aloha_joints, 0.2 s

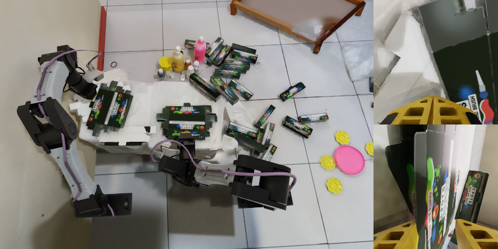R joints 71 110 48 -1 56 -34, 244 -17 23, 87 -2 -49, 49 1 87, 33. L joints 10 136 118 -73 3 41, 449 382 31, -3 -5 -100, -51 -86 5, 0. Camera 33 -8 846, 31 -2 -95, -5 -100 0
[0.176, 2.379, 2.053, -1.278, 0.044, 0.711, 0.00, 1.243, 1.919, 0.842, -0.011, 0.975, -0.585, 0.35]

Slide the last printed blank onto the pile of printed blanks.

[0.175, 2.379, 2.026, -1.250, 0.043, 0.709, 0.00, 1.300, 1.847, 0.880, -0.274, 0.886, -0.435, 0.41]
